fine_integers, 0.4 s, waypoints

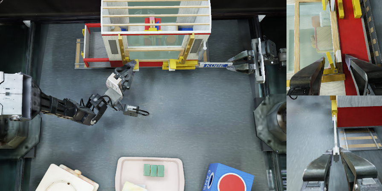R 204 -290 67, 2 96 -29, 100 -2 0, 10. L 190 43 112, 74 -67 -6, -5 4 -100, 38. Camera -147 20 976, 26 -1 -96, -2 -100 0
20394,-29029,6710,-14394,-14081,-10650,950,18965,4301,11231,-7999,17843,-16855,3760

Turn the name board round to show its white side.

18119,-29599,7664,-14389,-14102,-10653,0,15617,6803,12043,-7722,18799,-17041,3780
